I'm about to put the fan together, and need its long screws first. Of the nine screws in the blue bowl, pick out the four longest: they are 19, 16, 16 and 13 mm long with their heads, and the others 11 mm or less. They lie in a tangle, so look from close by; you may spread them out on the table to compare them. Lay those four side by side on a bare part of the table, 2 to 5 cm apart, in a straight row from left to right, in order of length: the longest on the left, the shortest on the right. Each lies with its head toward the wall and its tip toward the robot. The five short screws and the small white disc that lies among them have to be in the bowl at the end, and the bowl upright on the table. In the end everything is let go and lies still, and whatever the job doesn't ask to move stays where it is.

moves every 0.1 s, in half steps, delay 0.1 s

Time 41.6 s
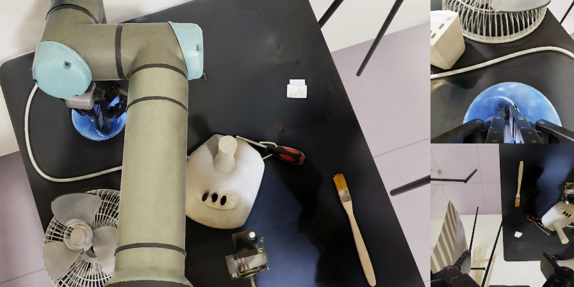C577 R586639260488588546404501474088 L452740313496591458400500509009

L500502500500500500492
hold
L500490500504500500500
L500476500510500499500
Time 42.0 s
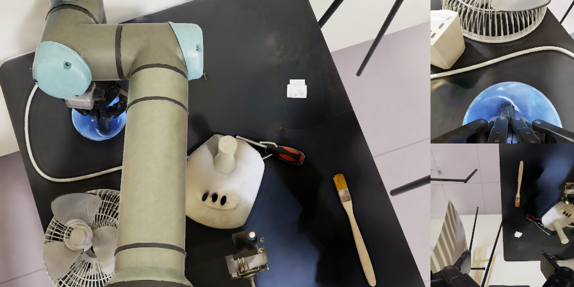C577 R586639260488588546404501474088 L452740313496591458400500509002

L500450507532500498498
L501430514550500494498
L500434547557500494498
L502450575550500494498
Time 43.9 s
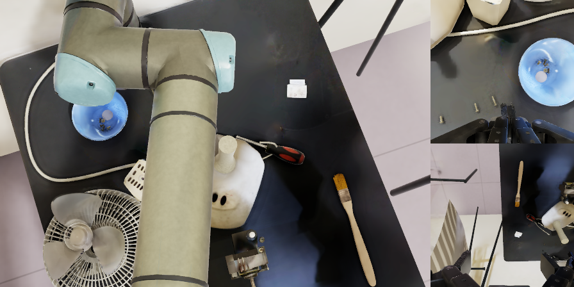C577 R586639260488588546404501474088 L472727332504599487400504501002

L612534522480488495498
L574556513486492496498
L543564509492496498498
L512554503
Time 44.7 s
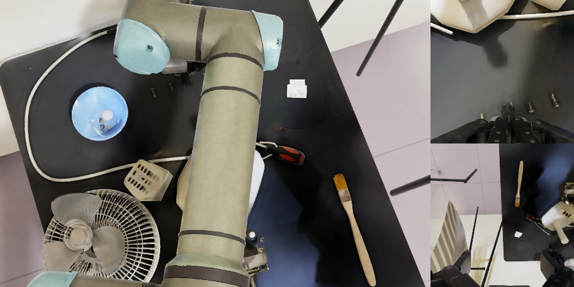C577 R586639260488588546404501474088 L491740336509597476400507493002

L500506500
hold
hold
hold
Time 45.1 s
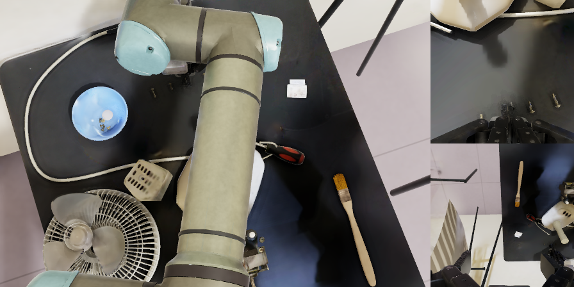C577 R586639260488588546404501474088 L491741336509597476400507493002

L501500498500500500514
L501500498500500500510
L500498500500500500510
L501494503
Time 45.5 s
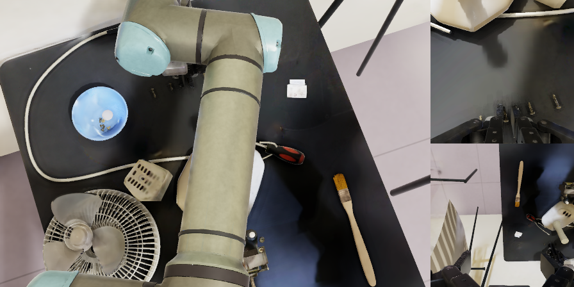C577 R586639260488588546404501474088 L491742336509597475400507493013

L500480500500500500505
L501470498499500502506
L497442505505500503538
L494424515510500503533
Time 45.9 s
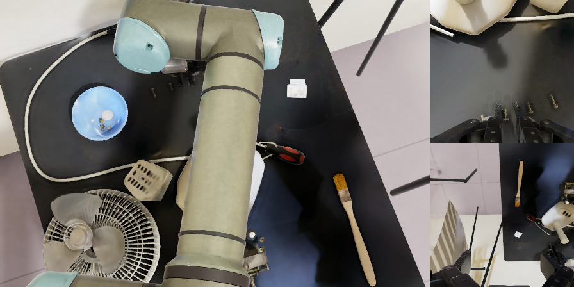C577 R586639260488588546404501474088 L491738336508597475400507493018

L484426535525500508532
L479442552535500511521
L477466551537500512509
L482478538527500509500
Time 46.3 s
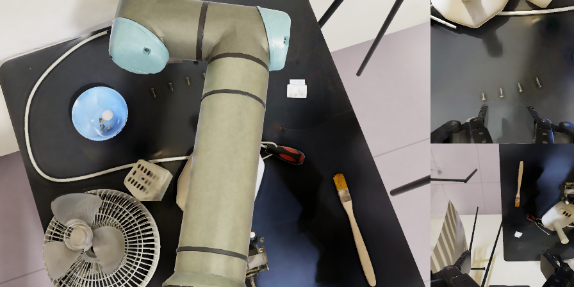C577 R586639260488588546404501474088 L488726343503600491400503494050

L492492518513500505500
L498494508
hold
hold
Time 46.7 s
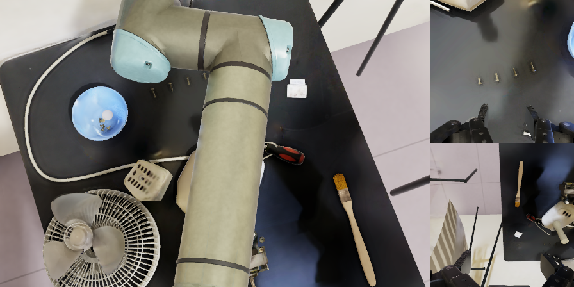C577 R586639260488588546404501474088 L486724346500600500400500494051

hold
hold
hold
hold
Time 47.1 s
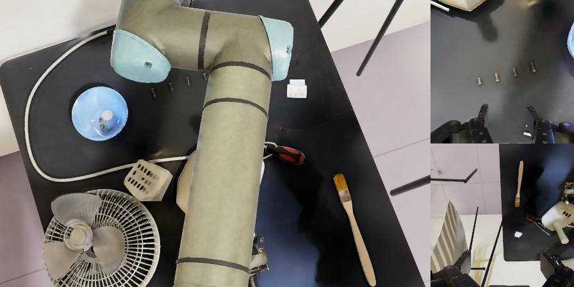C577 R586639260488588546404501474088 L486724346500600500400500494051

hold
hold
hold
hold
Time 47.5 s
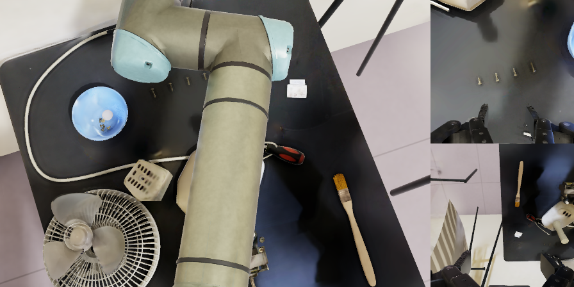C577 R586639260488588546404501474088 L486724346500600500400500494051

hold
hold
hold
hold
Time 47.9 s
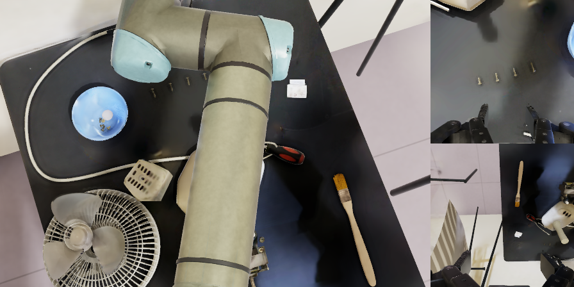C577 R586639260488588546404501474088 L486724346500600500400500494051

done
